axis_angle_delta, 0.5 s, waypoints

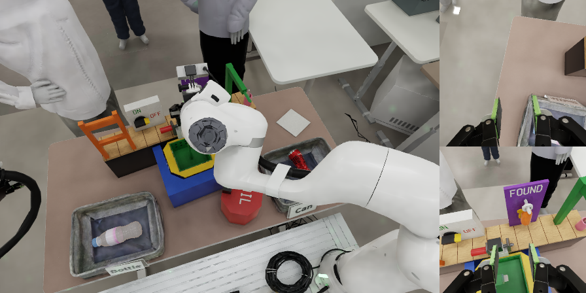R 566 -24 370, 77 -5 -63, -6 -100 0, 45. L 456 501 335, 51 15 -85, 28 -96 0, 42. Camera 53 45 988, 48 -15 -86, -29 -96 0

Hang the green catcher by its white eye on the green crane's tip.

right position: -7.0 3.1 -3.5; rotation: -0.04 -0.15 0.99 9.5; gripper: 4.4
left position: 0.0 0.0 0.0; gripper: 4.2
